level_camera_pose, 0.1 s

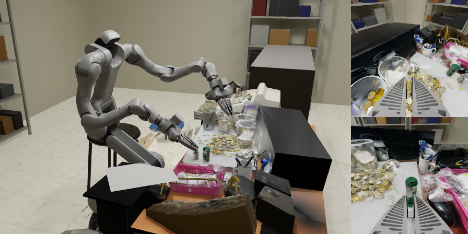R 109 772 1617, 80 56 -20, -25 1 -97, 16. L 326 646 1837, 34 64 -69, -90 0 -44, 13. Camera 840, 0 34 94, 100 0 0
R527693654580556480475501403016 L582661709534564431410500456013

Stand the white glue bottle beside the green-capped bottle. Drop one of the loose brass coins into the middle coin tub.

R527693655580557480475501403000 L594659719540562433414500448000
